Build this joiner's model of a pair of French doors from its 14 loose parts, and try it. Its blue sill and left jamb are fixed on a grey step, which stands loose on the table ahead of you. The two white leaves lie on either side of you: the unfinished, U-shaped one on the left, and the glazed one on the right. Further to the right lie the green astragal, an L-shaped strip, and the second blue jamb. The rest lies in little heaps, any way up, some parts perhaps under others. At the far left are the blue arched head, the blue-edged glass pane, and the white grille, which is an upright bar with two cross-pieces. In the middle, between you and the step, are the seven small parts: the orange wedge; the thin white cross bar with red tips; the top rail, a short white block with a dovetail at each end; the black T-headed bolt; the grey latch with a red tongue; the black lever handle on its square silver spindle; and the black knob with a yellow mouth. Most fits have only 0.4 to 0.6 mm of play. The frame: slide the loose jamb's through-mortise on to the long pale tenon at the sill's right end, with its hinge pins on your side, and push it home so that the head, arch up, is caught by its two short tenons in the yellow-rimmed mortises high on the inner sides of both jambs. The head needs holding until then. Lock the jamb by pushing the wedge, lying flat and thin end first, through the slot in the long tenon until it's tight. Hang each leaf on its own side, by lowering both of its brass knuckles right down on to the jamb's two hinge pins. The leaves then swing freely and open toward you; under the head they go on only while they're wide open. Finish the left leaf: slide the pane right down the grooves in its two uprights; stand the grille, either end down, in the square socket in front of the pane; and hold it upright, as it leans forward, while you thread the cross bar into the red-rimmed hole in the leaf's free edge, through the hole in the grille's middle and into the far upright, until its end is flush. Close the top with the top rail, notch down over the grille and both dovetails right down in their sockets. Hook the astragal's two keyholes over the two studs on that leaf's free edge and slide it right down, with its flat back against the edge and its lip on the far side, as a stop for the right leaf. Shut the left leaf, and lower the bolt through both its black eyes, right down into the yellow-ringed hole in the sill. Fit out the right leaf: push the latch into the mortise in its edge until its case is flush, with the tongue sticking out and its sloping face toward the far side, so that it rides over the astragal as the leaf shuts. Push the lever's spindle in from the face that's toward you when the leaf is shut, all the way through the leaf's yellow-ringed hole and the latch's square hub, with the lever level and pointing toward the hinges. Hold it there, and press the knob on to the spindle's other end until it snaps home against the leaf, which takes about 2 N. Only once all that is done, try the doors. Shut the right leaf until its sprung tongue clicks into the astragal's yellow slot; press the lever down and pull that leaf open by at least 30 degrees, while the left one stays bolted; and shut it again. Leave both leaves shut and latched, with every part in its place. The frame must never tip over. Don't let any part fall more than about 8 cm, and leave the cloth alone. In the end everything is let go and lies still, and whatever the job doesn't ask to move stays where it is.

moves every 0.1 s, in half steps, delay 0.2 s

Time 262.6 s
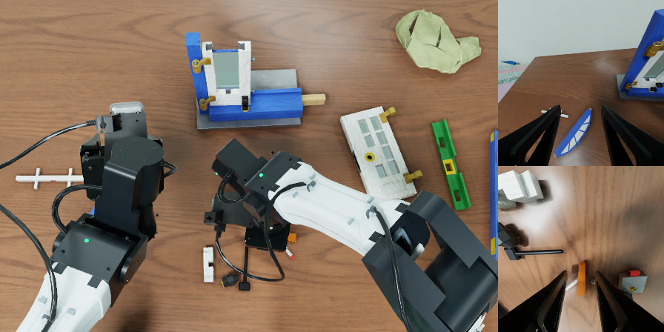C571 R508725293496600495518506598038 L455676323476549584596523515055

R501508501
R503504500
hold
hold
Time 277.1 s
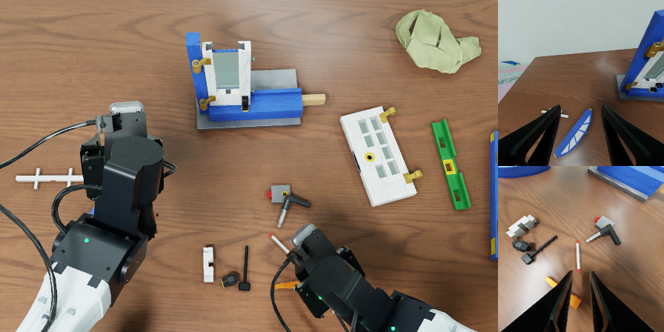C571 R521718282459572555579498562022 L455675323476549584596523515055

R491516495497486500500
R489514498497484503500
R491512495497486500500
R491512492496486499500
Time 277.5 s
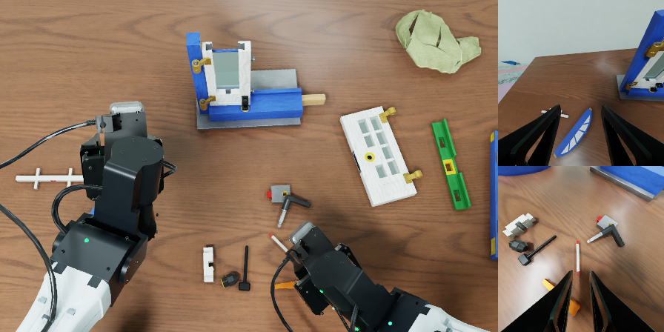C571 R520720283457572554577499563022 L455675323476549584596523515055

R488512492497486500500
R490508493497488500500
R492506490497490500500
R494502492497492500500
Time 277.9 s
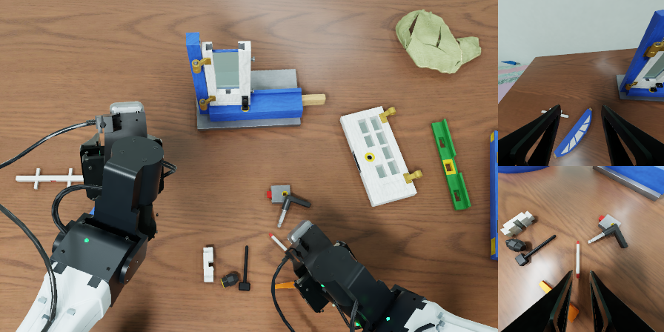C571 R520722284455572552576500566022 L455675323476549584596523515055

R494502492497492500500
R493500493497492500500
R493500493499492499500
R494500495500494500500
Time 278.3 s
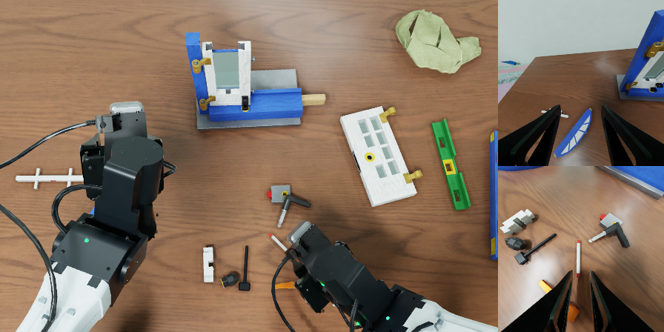C571 R520722284455573552575500566022 L455675323476549584596523515055

R494498497
R496498499
hold
hold
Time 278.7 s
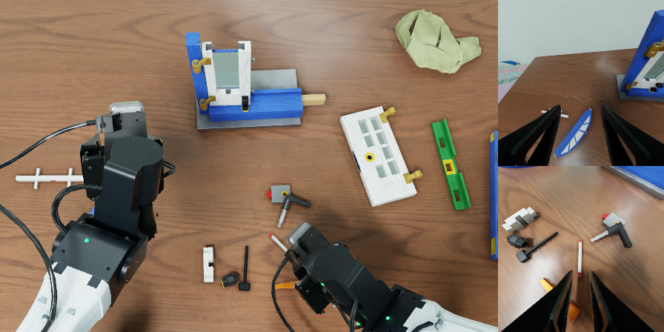C571 R520722283454573550574500568022 L455675323476549584596523515055

hold
R496504502
R494508503
R497516503499500499500
R499518501
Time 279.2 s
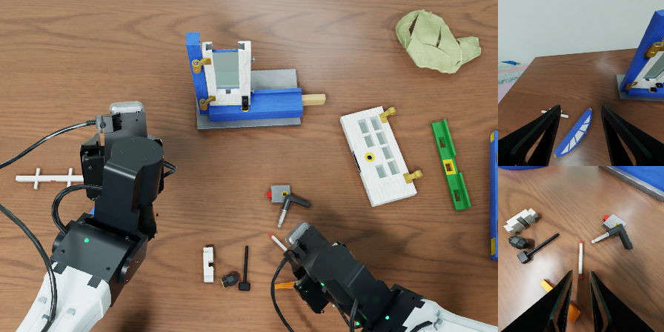C571 R519722283453572551573500568022 L455675323476549584596523515055

R499516501497500497500
R499514501
R497510503
R496504504
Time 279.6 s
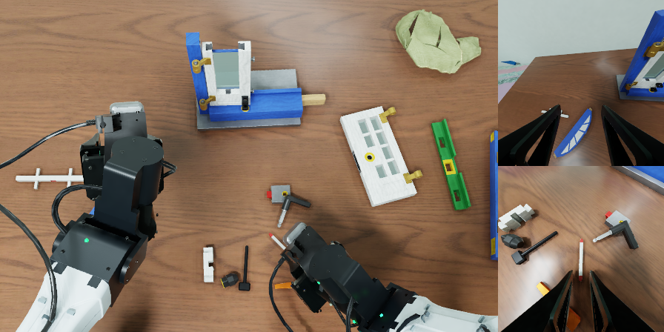C571 R519725284454574550573500568022 L455675323476549584596523515055

hold
hold
R497498503
R497498503
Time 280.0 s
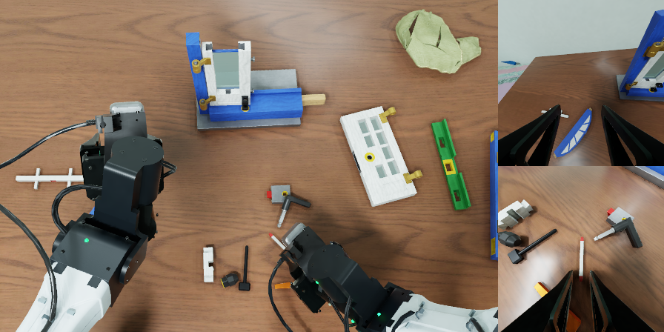C571 R519726283454574549573500568022 L455675323476549584596523515055

hold
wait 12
R499498501499500501477 L493504510494494492483
R499498501499500501477 L485510519487488485483
R496478499503498503494 L474520520479482476491
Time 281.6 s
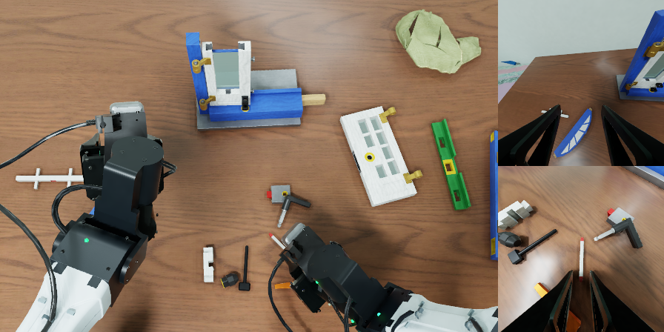C571 R518726284454574549573500568014 L454676323475549584596523515051

R494458497506498505500 L471526514479480467500
R498440493506496505500 L471532511478478461500
R497434492506496505500 L475534510477478460500
R501432501504492501497 L478534510478476459500
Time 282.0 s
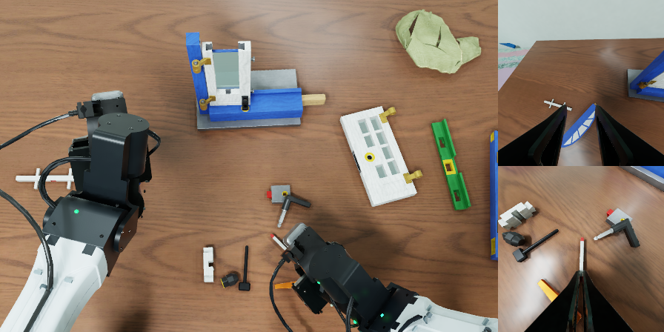C571 R519724283454574549573500569004 L447680324470562573595519524038

R505432515503490497497 L479532511480474460500
R506446535498482487497 L479532511481472458500
R505462551496474480497 L481534509482470460500
R500470562495464479497 L482532508482470460500
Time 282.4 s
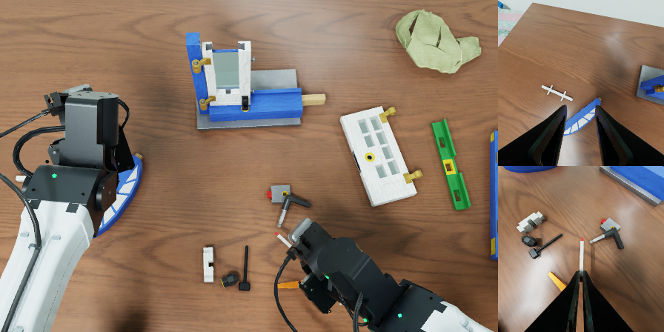C571 R521715283455576547571499570004 L440687325471577557593508537038

R499472567493458481497 L482532508482470460500
R494476546497464489497 L492520509490478469500
R490474547498462493497 L495518509491480471500
R494476551494462492497 L493520505490478472500
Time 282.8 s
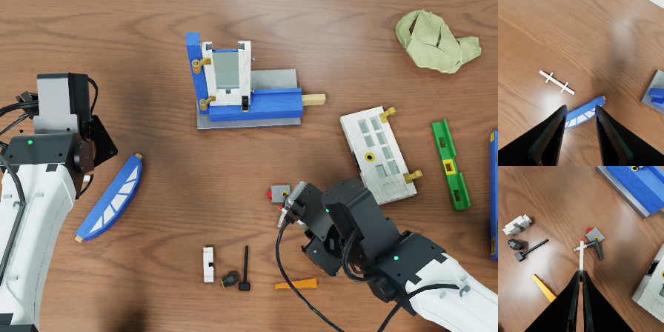C571 R523710294460583538563496577004 L434693325476587542586498552038

R497476554495466493497 L490520508490478475500
R496470558497464497497 L490522505490478475500
R497470560496462499497 L492520506489478474500
R498470568496464502497 L489518506489476474500
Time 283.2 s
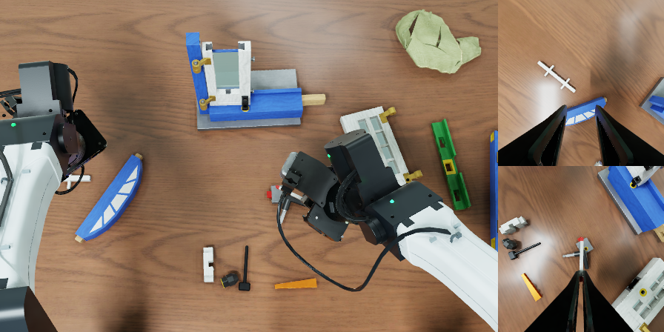C571 R523706304459587528552497586004 L431696325481592534579493561038

R496468570497462506497 L489520506490476475500
R496466570496462507497 L490520505490476475500
R495466574496462510497 L490520505490476475500
R493476550499470510497 L497514506493482481500
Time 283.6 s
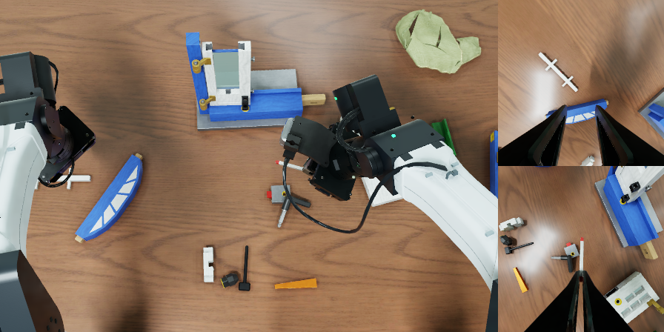C571 R524701316457589517539501592004 L427699325487596525570491571038

R493476550502470513497 L495516506492480479500
R496472553499470516497 L493518505489476476500
R497472562499472516497 L487520505489474476500
R499472567502472518497 L487524505489470474500
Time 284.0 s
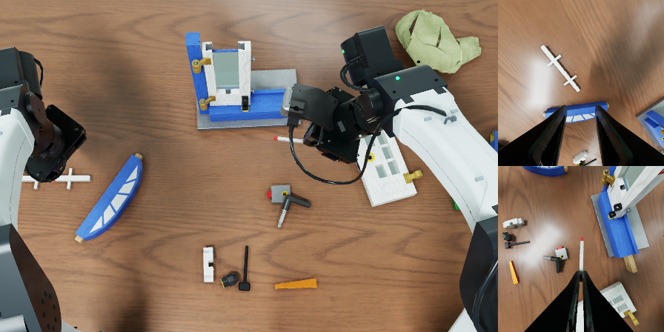C571 R525697326452587509526504597004 L424702325493598518561490579038

R495472565502472521497 L485526505487466469500
R492476568505472524497 L482530505486462468500
R490482564506474527497 L483530504484460467500
R491490540505480521497 L495520506490472475500
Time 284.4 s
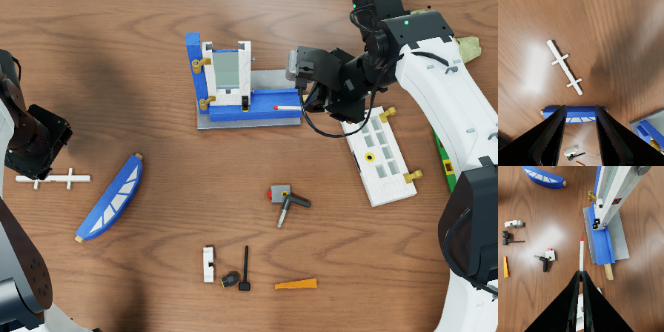C571 R525692339445584503514506599004 L420706325501599510546490588038

R489492533505482521497 L497516506493474478500
R487492529504484520497 L500512503493476478500
R489494533504486520497 L499514499493476478500
R493502520499490516497 L503512500495482482500
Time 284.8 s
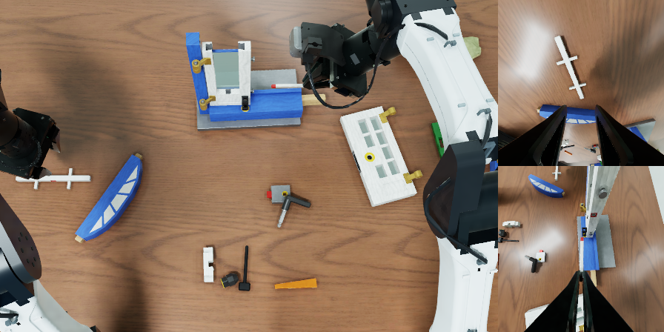C571 R525690348438579500505503600004 L416710325511599504532492595038

R495502514498492514497 L504510498494482483500
R494500513499492513497 L503510500492482482500
R494500516499492513497 L500512497491480481500
R496502507496494510497 L501512499494484483500
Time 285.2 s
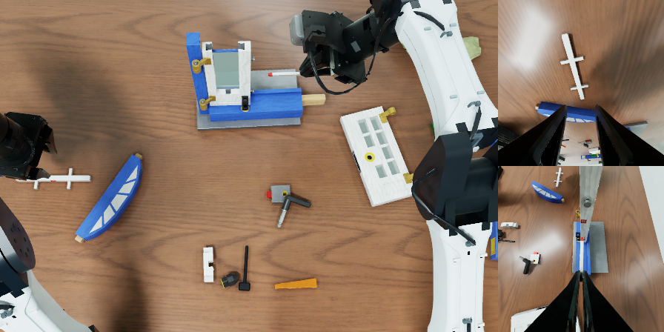C571 R524689353434575499500501600004 L415711324517598502523494597038

R497506503496496507497 L503512500494482483500
R499506499497498506497 L501510499492480482500
R498504496497498506497 L501510499494480483500
R500506492495498506497 L501512501495482485500
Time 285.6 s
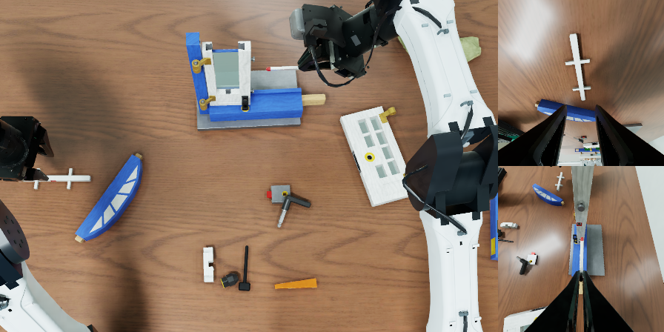C571 R523689355432573498497500600004 L414712323523597499515497599038

R500506492495498506497 L503510503495484485500
R501506493494500503497 L504508504495488487500
R501508493494500503497 L506508503497490489500
R500508494 L509504502498492490500
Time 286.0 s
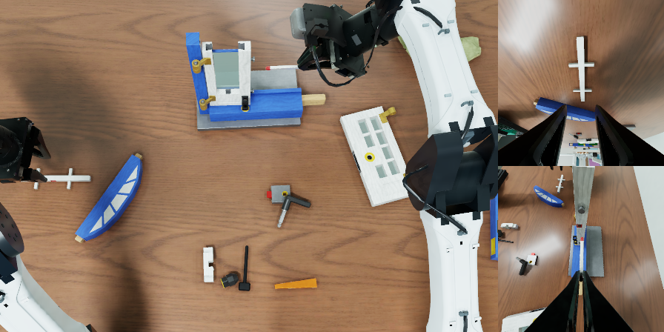C571 R523688355431572498497500600004 L412714323527596498507500600038

R501504496 L509504502500494492500
L507504501498496493500
L507504501498496493500
L507504501500496494500
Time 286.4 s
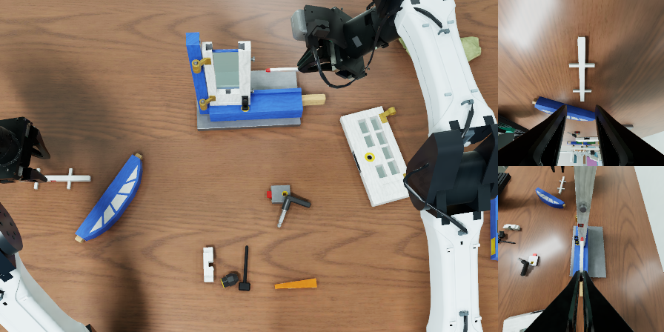C571 R523689354430571496497502600004 L412714323529596498505500600038

L504502501
hold
hold
hold
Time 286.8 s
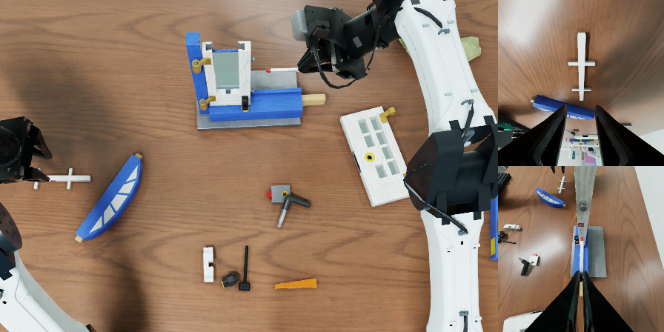C571 R523689354430571496497502600004 L413714323531595499504500600038

L508514494497502500500
L514524491496502499500
L516526488494502497500
L516532488494502497500
L515530495
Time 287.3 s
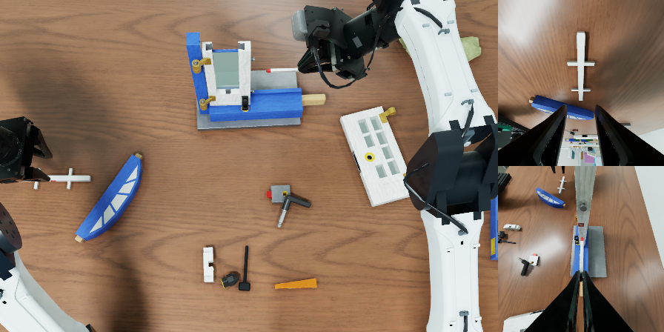C571 R523689354430571496497502600004 L413715323532595499503500600038

L514524496
L513524495499502499500
L511524497
L513524495
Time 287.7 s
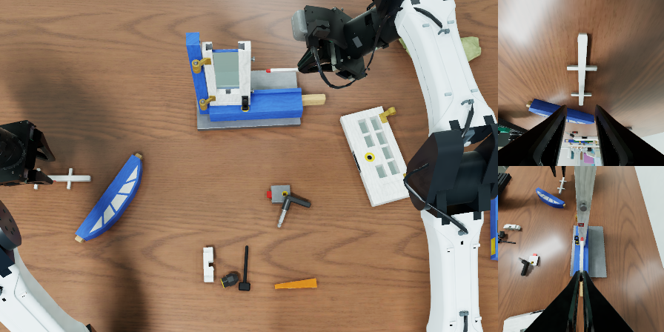C571 R523689354430571496497502600004 L413718323532595499503500600038

L514524494497502500500
L515524492
L515520489
L514514491
